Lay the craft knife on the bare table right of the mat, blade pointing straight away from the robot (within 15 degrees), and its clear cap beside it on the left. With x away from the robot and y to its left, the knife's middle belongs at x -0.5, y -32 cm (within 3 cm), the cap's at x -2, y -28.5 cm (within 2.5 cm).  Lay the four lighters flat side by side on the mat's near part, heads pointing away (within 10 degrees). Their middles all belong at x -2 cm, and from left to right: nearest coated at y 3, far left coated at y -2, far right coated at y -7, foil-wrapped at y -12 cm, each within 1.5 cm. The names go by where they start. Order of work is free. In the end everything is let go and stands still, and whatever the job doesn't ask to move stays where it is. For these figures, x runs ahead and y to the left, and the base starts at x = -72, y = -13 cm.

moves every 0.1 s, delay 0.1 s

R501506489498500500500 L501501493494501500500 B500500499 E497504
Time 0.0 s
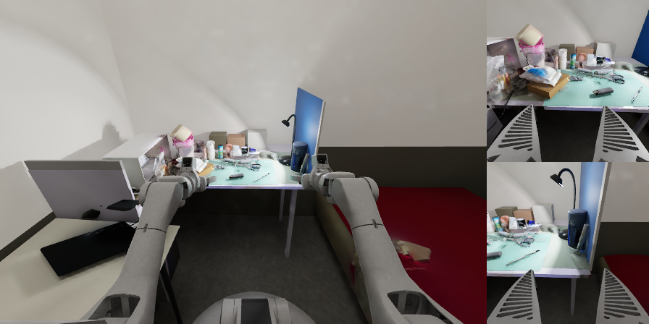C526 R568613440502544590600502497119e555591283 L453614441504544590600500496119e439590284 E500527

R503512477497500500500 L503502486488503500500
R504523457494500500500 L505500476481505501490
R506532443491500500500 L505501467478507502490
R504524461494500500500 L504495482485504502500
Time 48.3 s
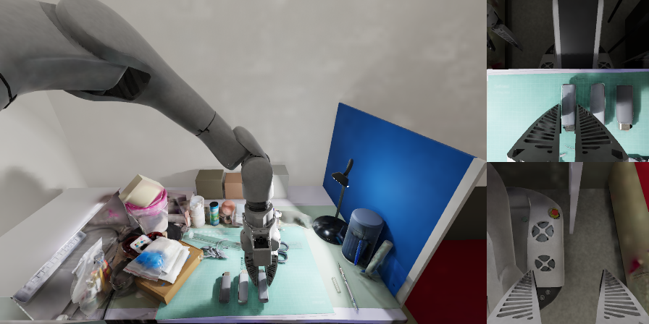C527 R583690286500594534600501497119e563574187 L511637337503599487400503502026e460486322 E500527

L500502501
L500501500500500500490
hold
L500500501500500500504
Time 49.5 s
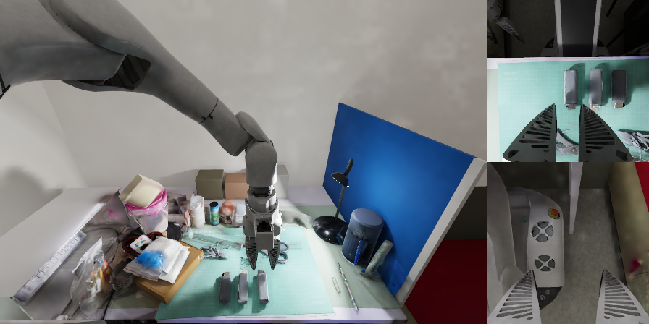C527 R583690286500594534600501497119e563574187 L513629347501600494400501502046e462484320 E500527

L514498557511501501519e511516505
L514500556511501501513e511519506
L513501553510500501518
L513501551510500502513
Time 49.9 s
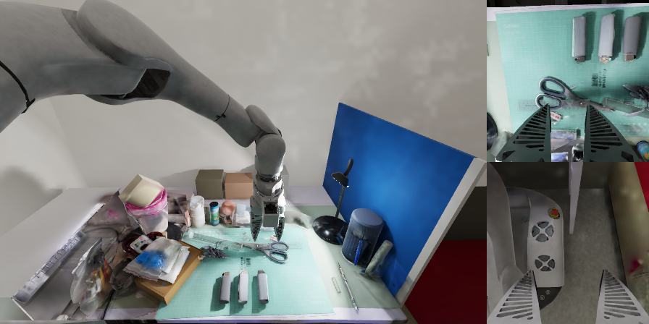C527 R583690286500594534600501497119e563574187 L517628372500599510400499503069e467488321 E500527

L511500540508501501513
L509500528505501501508
L506500513
L503501503e498504502
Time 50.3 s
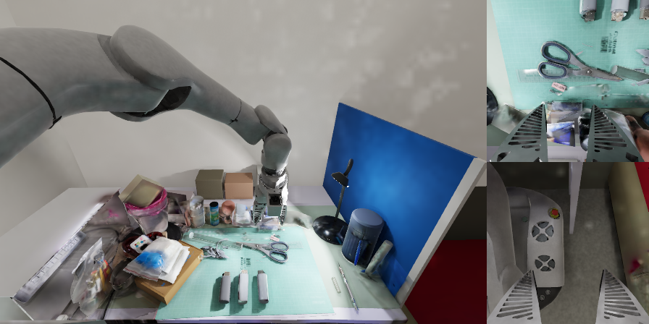C527 R583690286500594534600501497119e563574187 L521627387498598520400497503083e472494321 E500527

Le495501502
hold
hold
hold
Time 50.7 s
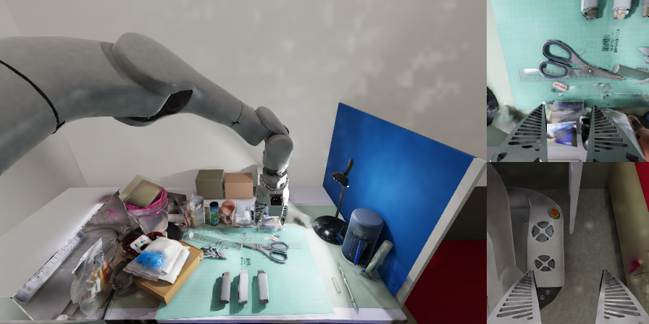C527 R583690286500594534600501497119e563574187 L521628387498598520400497503083e473496322 E500527

hold
L500508502
L500517503500501500500
L501524502
L501527502
L501520501
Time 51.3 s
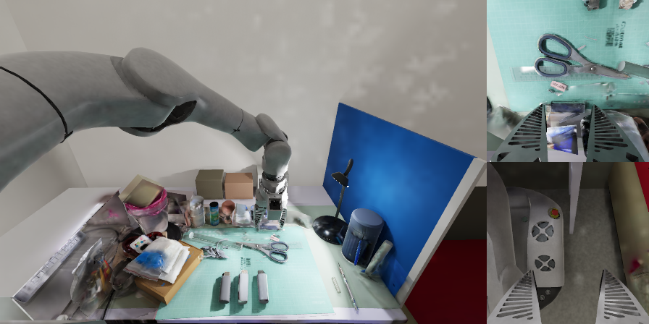C527 R583690286500594534600501497119e563574187 L521634389498598520400497504083e474500323 E500527

L501513499e497510503
L500507499e495505503
L499505498
L499502499500500500494
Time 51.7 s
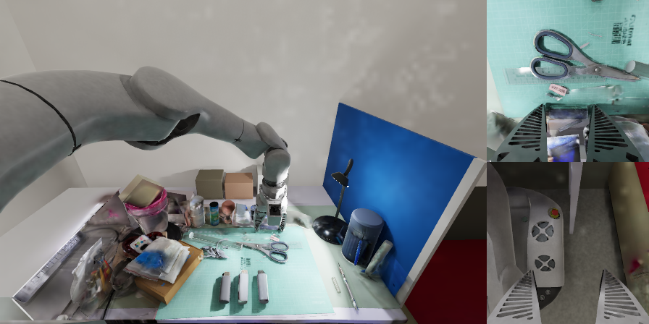C527 R583690286500594534600501497119e563574187 L521638389498598520400497504083e474505323 E500527

L500501500500500500494
L500501500500500500479
L500500500500500500483
L500500500500500500493
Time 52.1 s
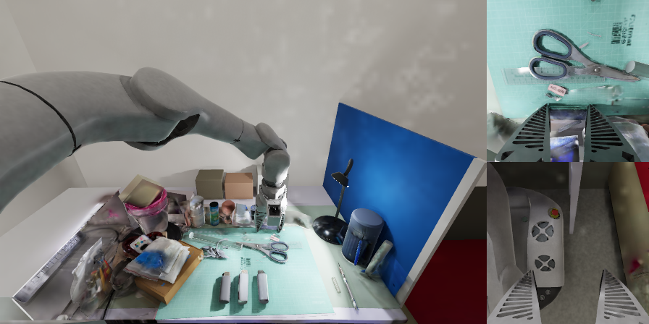C527 R583690286500594534600501497119e563574187 L521639389498598520400497504068e474505323 E500527

L500500500500500500493
L501500500500500500493
L500500500
hold
hold
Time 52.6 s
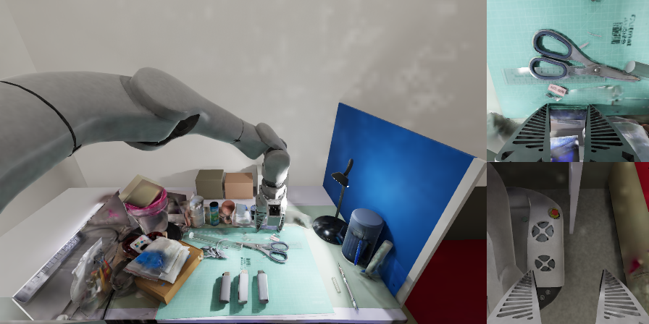C527 R583690286500594534600501497119e563574187 L521639389498598520400497504068e474505323 E500527

hold
hold
hold
hold
